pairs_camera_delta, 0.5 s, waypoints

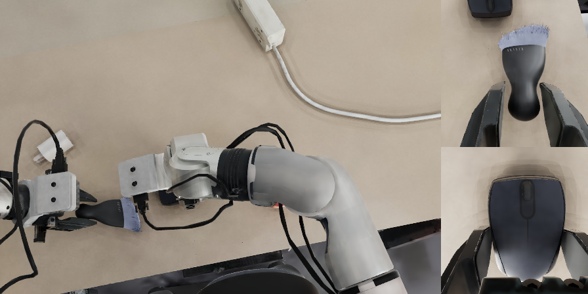R -52 57 931, -4 27 96, -16 -95 26, 54. L -190 93 886, 69 17 71, 5 96 -28, 28. Camera 934, 0 -25 -97

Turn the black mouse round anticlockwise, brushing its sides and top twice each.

R: position x=+5 y=+1 z=-2 rotation rx=+0.0 ry=-10.9 rz=-44.0 grip=-14 | L: position x=+0 y=+0 z=+0 rotation rx=+0.0 ry=+0.1 rz=+0.1 grip=-28
